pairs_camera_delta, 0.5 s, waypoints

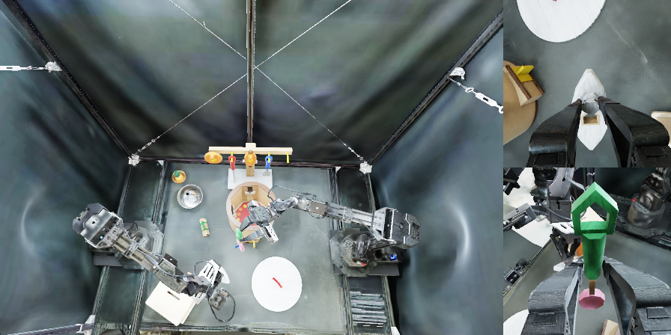R -37 232 907, -81 57 15, -48 -78 39, 18. L -119 420 1027, 47 29 83, -50 87 -2, 16. Camera 1252, 1 -44 -90

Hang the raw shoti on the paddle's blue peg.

R: position x=+0 y=+0 z=+0 grip=-18 | L: position x=-1 y=-39 z=-31 rotation rx=-7.3 ry=+16.7 rz=-29.2 grip=-16
